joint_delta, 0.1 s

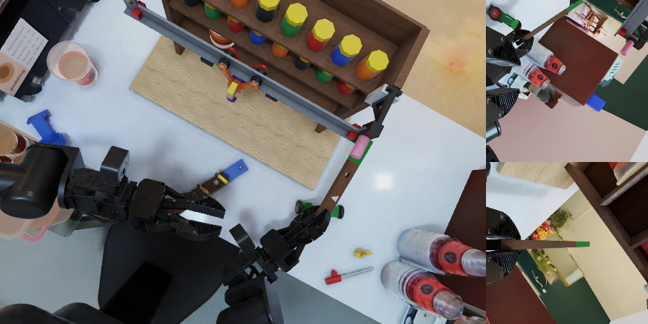R joints 19 -42 37 -127 5 43 -68, 370 -294 123, 92 -40 1, -24 -52 82, 12. L joints -15 58 -64 -134 66 -3 -9, 252 -79 243, 25 -97 1, -81 -20 55, 28. Camera 303 -47 840, 12 -4 -99, 47 -88 9

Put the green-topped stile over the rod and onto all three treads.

R532474533514544485464488 L496460497517539521536501
